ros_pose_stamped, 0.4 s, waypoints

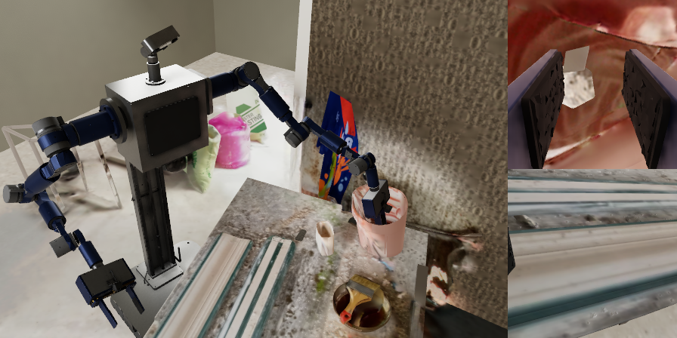R 437 -396 169, 91 0 -42, 12 -96 25, 86. L 653 598 91, 30 10 -95, 25 -97 -2, 31. Base. Head 25 50. Camera 1333 -675 1290, -62 54 -56, 66 75 0
right_pose: {position: {x: 0.4365, y: -0.3962, z: 0.1691}, orientation: {x: 0.834, y: 0.119, z: 0.534, w: 0.074}}
right_gripper: {position: 0.0860}
left_pose: {position: {x: 0.6529, y: 0.5982, z: 0.0912}, orientation: {x: -0.979, y: -0.125, z: -0.156, w: 0.032}}
left_gripper: {position: 0.0307}
base: {forward: 0.0000, left: 0.0000, turn_left: 0.000}
head: {pan: 0.436, tilt: 0.872}

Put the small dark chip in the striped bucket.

right_pose: {position: {x: 0.4365, y: -0.3964, z: 0.1691}, orientation: {x: 0.834, y: 0.119, z: 0.534, w: 0.074}}
left_pose: {position: {x: 0.6143, y: 0.5874, z: 0.2073}, orientation: {x: -0.980, y: -0.125, z: -0.153, w: 0.034}}
left_gripper: {position: 0.0304}
base: {forward: 0.0000, left: 0.0000, turn_left: -0.001}
